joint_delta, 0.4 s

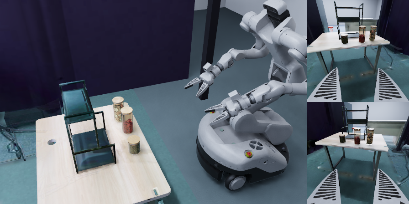R joints -98 -8 -10 -151 -4 -38 3, 420 -112 112, 87 22 -44, 25 -97 0, 108. L joints 98 8 0 -149 -1 36 -8, 434 162 103, 88 -21 -44, -23 -97 0, 107. Base. Camera 1156 1268 1084, -27 -78 -56, -95 32 0

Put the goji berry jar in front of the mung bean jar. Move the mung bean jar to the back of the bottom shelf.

R500500500500500500500501 L500500500500500500500501 B519505500
